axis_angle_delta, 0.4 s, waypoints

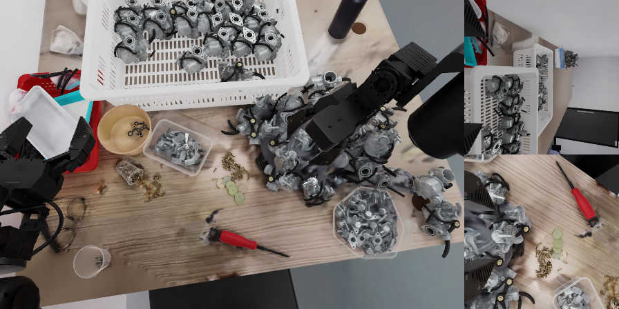R 353 -257 180, -8 25 -96, 88 46 5, 66. L 478 228 251, 95 -16 -27, -16 -99 1, 108. Camera 198 -71 728, 28 -5 -96, -17 -99 0

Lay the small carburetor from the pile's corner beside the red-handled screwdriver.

right position: -0.3 1.3 -8.3; rotation: 0.10 -0.18 -0.98 0.7; gripper: 8.4
